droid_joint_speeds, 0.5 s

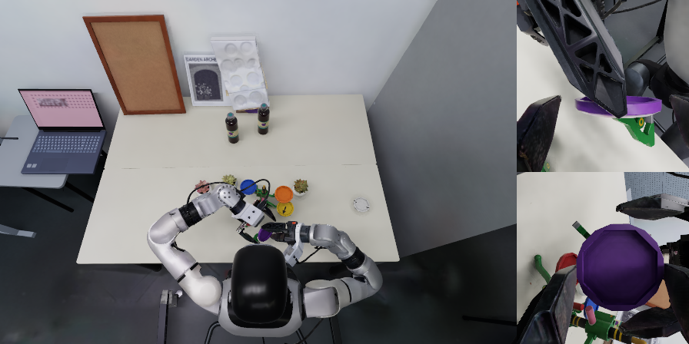R joints -27 -61 7 -42 4 -20 55, 186 -15 220, 13 90 -42, 21 39 90, 61. L joints -106 65 -87 -10 -69 1 -70, 189 -4 225, -47 -69 -55, -78 61 -10, 81. Camera -9 14 1030, 44 1 -90, 3 -100 1

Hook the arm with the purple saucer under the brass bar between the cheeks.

[0.00, 0.00, 0.00, 0.00, 0.00, 0.00, 0.00, 0.75, 0.00, -0.02, -0.01, -0.04, 0.00, 0.02, 0.05, 0.49]
